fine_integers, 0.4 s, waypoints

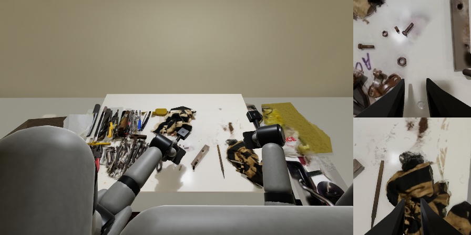R 511 -233 141, 53 8 -84, 14 -99 0, 18. L 497 60 50, 36 -29 -89, -61 -79 1, 26. Base. Camera 64 61 738, 70 1 -71, 1 -100 0
51051,-23267,14121,-29706,-2079,-8684,1844,49680,6022,5019,27514,-9360,6714,2596,0,0,0

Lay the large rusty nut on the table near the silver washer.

51053,-23255,14122,-29706,-2084,-8691,1944,49654,6019,4993,27518,-9333,6722,2718,1855,-55,0
